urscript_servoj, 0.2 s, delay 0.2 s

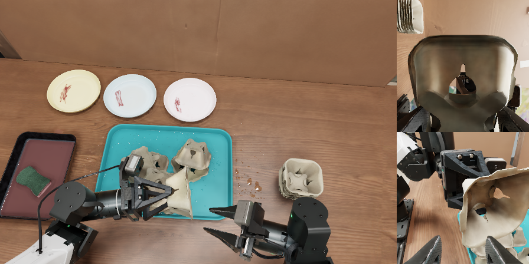R joints 7 39 27 -16 -68 -25, 168 -73 258, 22 96 -18, 97 -23 0, 37. L joints -19 68 15 56 59 -95, 215 23 243, 20 -98 4, 2 5 100, 56. Camera 51 -42 847, 47 2 -88, 7 -100 2
servoj([0.1212, 0.6728, 0.4731, -0.2831, -1.1875, -0.4436]) # right
rq_move(155) # right
servoj([-0.3354, 1.1844, 0.2703, 0.9784, 1.0233, -1.6511]) # left
rq_move(103) # left

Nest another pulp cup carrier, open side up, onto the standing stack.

servoj([0.2656, 0.7100, 0.4266, -0.0795, -1.0558, -0.3130]) # right
rq_move(152) # right
servoj([-0.3354, 1.1845, 0.2742, 0.9784, 1.0233, -1.6511]) # left
rq_move(213) # left
